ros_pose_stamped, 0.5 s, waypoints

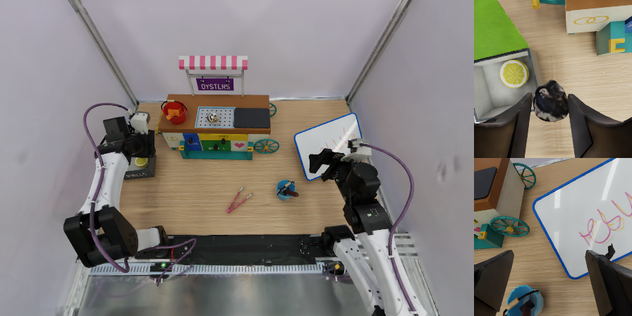R 253 -274 225, 97 7 -24, 0 -96 -27, 87. L 341 371 166, 69 -3 -72, -11 -99 -7, 40. Camera -116 13 863, 51 2 -86, -1 -100 -2
right_pose: {position: {x: 0.2530, y: -0.2738, z: 0.2246}, orientation: {x: -0.785, y: 0.081, z: -0.605, w: 0.106}}
right_gripper: {position: 0.0870}
left_pose: {position: {x: 0.3412, y: 0.3709, z: 0.1657}, orientation: {x: -0.926, y: 0.063, z: -0.372, w: 0.010}}
left_gripper: {position: 0.0404}

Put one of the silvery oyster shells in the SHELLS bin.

right_pose: {position: {x: 0.2530, y: -0.2738, z: 0.2247}, orientation: {x: -0.784, y: 0.081, z: -0.606, w: 0.106}}
left_pose: {position: {x: 0.3312, y: 0.4583, z: 0.1224}, orientation: {x: -0.947, y: -0.020, z: -0.319, w: 0.017}}
left_gripper: {position: 0.0295}
